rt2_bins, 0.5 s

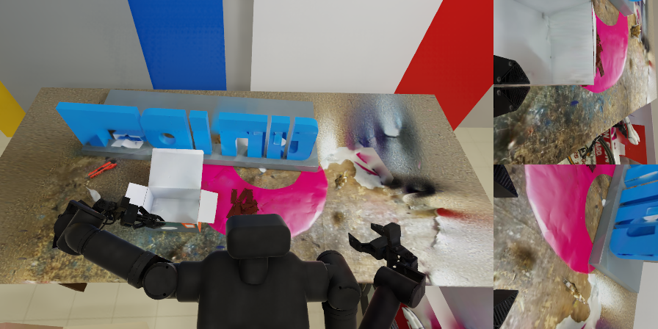R 266 -444 160, 75 31 -59, 38 -93 -1, 103. L 302 369 107, -3 -85 -53, -100 5 -1, 2. Camera -156 29 1258, 55 -2 -83, 0 -100 2

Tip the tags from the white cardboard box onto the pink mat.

0 128 128 128 128 128 128 0 127 130 125 128 128 128 255
